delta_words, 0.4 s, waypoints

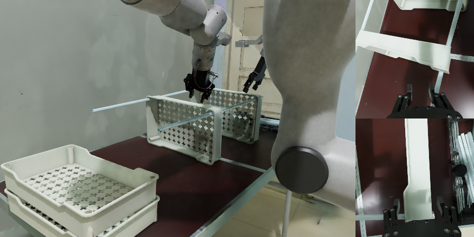R 292 186 1142, -31 91 29, 67 -1 74, 70. L 60 165 869, -5 77 64, 87 34 -35, 31. Camera 411, 0 26 96, 100 0 0

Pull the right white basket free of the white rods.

R left 1 down 40 tipleft 1 open 1 L right 0 open 1
